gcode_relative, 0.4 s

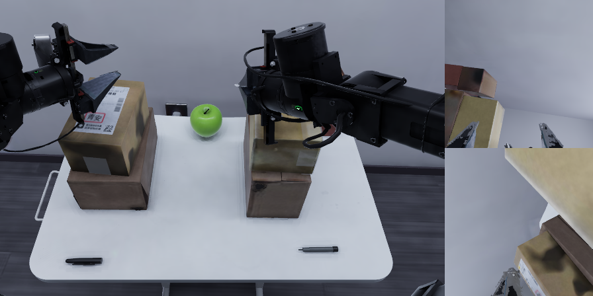R 360 -58 296, 75 41 -51, -55 -4 -84, 0. L 400 168 309, 71 -68 -15, 13 -8 99, 45. Camera -120 -4 698, 65 -3 -76, -2 -100 2

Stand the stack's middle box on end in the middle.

T1 G91 G1 X1.0 Y44.2 Z-3.3 A-0.6 B-0.2 C-1.1 S0.0
T2 G91 G1 X3.1 Y47.0 Z-6.5 A-0.5 B-0.1 C-0.8 S44.5
